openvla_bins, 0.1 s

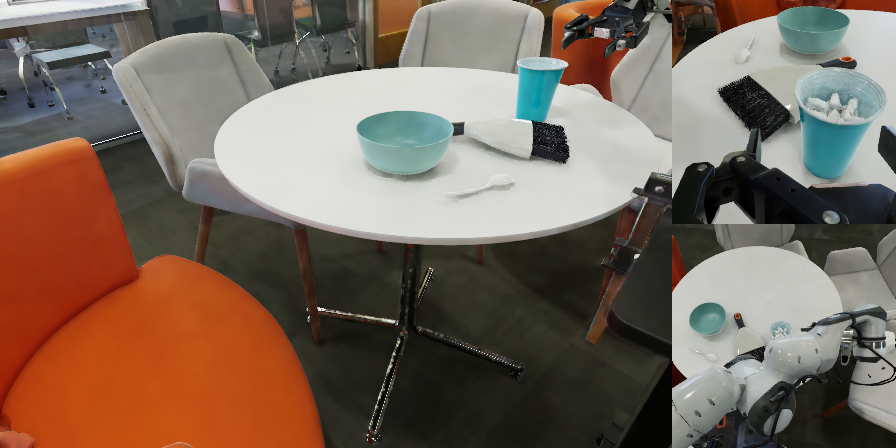R 505 -357 873, -75 62 -23, -58 -44 69, 87. Camera 354, -5 -83 -56

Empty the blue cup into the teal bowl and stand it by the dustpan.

125 134 132 127 131 131 254
